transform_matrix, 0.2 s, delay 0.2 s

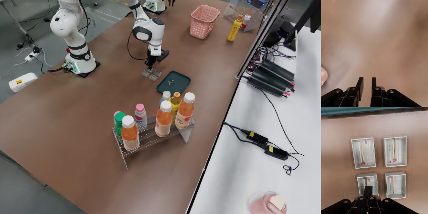R 399 -299 33, -13 0 -99, -12 -99 2, 1. L 320 124 292, 4 -7 -100, -80 -60 1, 18. Camera 888 -1139 884, -24 54 -81, 87 49 6
right matrix: 0.985 -0.116 -0.126 0.399 -0.118 -0.993 -0.004 -0.299 -0.125 0.019 -0.992 0.033; gripper: 0.001
left matrix: 0.596 -0.802 0.038 0.320 -0.800 -0.597 -0.066 0.124 0.076 0.009 -0.997 0.292; gripper: 0.018

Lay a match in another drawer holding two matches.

right matrix: 0.986 -0.113 -0.123 0.394 -0.114 -0.994 0.005 -0.301 -0.123 0.009 -0.992 0.033; gripper: 0.000
left matrix: 0.596 -0.802 0.038 0.320 -0.800 -0.597 -0.067 0.124 0.076 0.009 -0.997 0.292
